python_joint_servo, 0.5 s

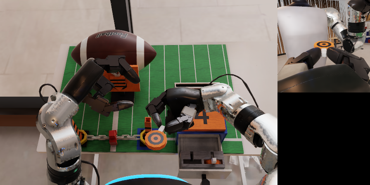R joints -61 -44 75 32 74 -1 59, 243 -34 208, -85 47 25, 45 88 -13, 9, tips -11 78 125, -11 95 123, -48 44 59. L joints -37 10 0 -38 33 55 -58, 284 27 300, -15 -90 -40, 90 -29 32, 36, tips 10 64 125, 11 108 131, 47 44 55. Camera 3 -6 757, 52 3 -85, -3 -100 -5
right.servo_j([-1.058, -0.775, 1.317, 0.553, 1.296, -0.021, 1.038])
right.gripper.move(0.009)
right.move_thumb(-0.011, 0.078, 0.125)
right.move_index(-0.011, 0.095, 0.123)
right.move_middle(-0.048, 0.044, 0.059)
left.servo_j([-0.644, 0.176, 0.005, -0.665, 0.572, 0.962, -1.007])
left.gripper.move(0.036)
left.move_thumb(0.010, 0.064, 0.125)
left.move_index(0.011, 0.108, 0.131)
left.move_middle(0.047, 0.044, 0.055)

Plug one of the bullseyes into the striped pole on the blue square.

right.servo_j([-1.040, -0.724, 1.285, 0.624, 1.543, 0.286, 1.123])
right.gripper.move(0.000)
right.move_thumb(-0.011, 0.077, 0.125)
left.gripper.move(0.042)
left.move_thumb(0.010, 0.064, 0.124)
